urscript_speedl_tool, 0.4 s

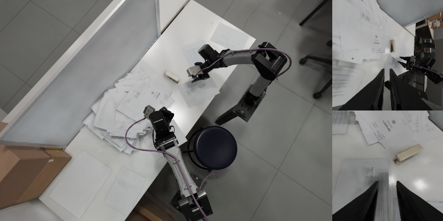R 148 1108 431, -62 74 -27, -42 -3 91, 35. L -13 964 210, 2 67 74, 40 -68 61, 10. Camera 1166, 0 98 21, 100 0 0

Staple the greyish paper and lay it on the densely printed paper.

speedl(in_tool([-0.001, -0.001, 0.001, -0.01, 0.01, 0.00]), a=5) # right
rq_move(157) # right
speedl(in_tool([-0.007, 0.011, 0.027, -0.06, 0.00, -0.03]), a=5) # left
rq_move(238) # left
